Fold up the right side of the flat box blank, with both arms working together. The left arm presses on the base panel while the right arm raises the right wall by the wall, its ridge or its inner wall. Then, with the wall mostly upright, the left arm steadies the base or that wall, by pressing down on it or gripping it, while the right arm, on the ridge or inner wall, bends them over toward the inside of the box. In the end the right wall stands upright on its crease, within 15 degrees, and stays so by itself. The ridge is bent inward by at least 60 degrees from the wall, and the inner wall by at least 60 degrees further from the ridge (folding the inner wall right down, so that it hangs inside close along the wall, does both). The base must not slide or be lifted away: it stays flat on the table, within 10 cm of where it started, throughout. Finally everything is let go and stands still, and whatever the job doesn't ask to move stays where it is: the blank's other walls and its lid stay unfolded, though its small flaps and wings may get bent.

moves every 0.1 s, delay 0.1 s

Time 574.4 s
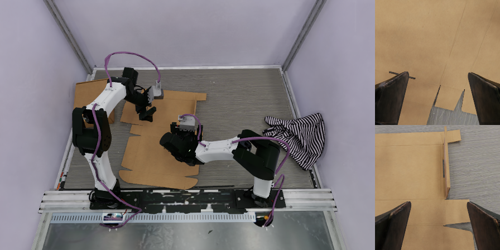C561 R499710366511528595599500488083 L456713388560579509518497402083

R503503499501502497500 L496498499
R502503500 L496500500
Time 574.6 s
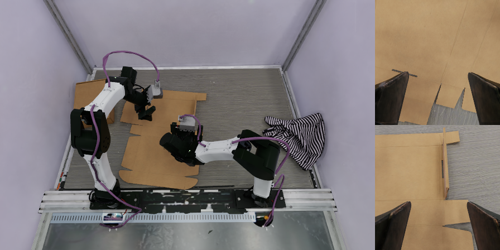C561 R499710366512527595599500487083 L456712388560579510519499402083

R502504500 L496500500
R501504499 L497500500
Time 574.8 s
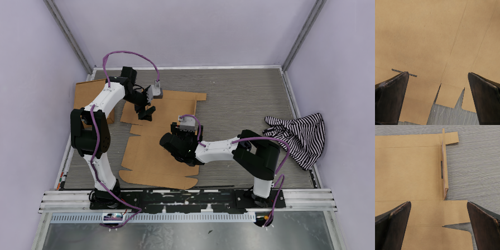C561 R500710366513527595599499487083 L456712388560579510519499402083

R501504499 L497500500
R501504500 L497500500
R501504500 L497500500
R501504500 L497500500
R501504500 L497499500
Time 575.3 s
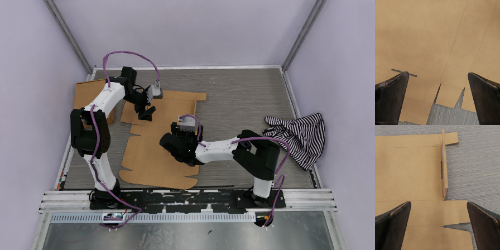C561 R500710366513527596599499487083 L455712387560579510519498402083

R501504500 L498499501
R501504500 L499498501
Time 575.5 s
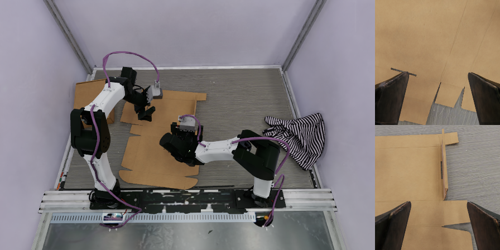C561 R500710366513527596599499487083 L455712387560580510519498402083

R500504500 L499498501
R499504500 L500498501
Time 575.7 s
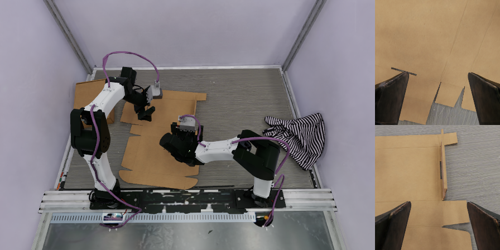C561 R500710366514526596599499486083 L455712387559580510519498402083

R499504500 L500498501
R498504500 L500498501
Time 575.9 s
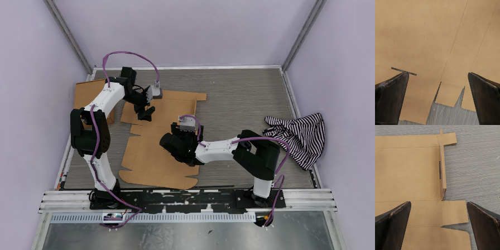C561 R500710366514526595599498486083 L455712388559580510519498402083

R498504500 L500498501
R498504500 L500498501
R498504500 L500498501
R498504500 L500498501
R498504500 L500498501
R498503500
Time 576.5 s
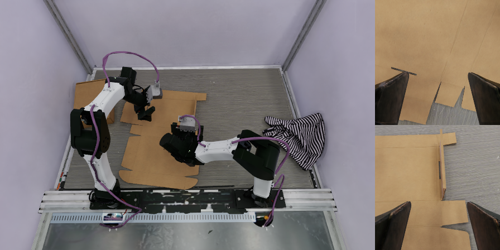C561 R500710366514526595599498486083 L455712388559580510519498402083

R498502500
R498502500
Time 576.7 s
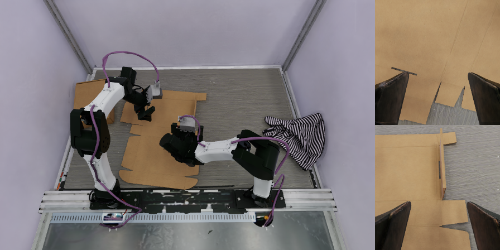C561 R500710366514526595599497486083 L455712388559580511519499402083

R498502500
R498502500
R498502501
R498501501
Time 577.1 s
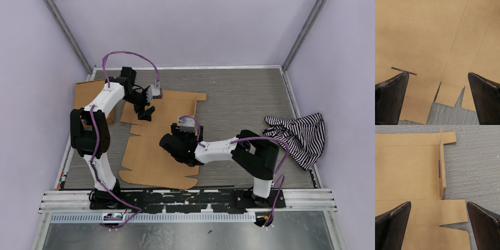C561 R500711366514527595599497486083 L455712388559580511519499402083

done
